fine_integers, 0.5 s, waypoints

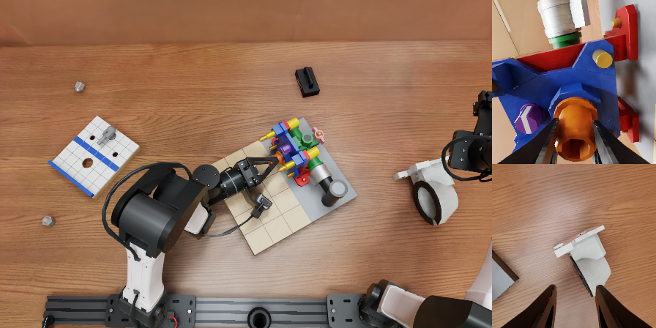R 285 -386 260, 38 -17 -91, -23 -97 9, 34. L 329 -29 100, 47 -88 -7, 17 17 -97, 26. Camera 25 33 888, 36 0 -93, 0 -100 0
28515,-38603,26012,29295,-3080,6047,3350,32927,-2934,10045,-2658,19818,-17465,2623

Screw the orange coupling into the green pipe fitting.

28508,-38601,26000,29285,-3080,6027,3424,32979,-2884,9845,-1211,19525,-16341,2016
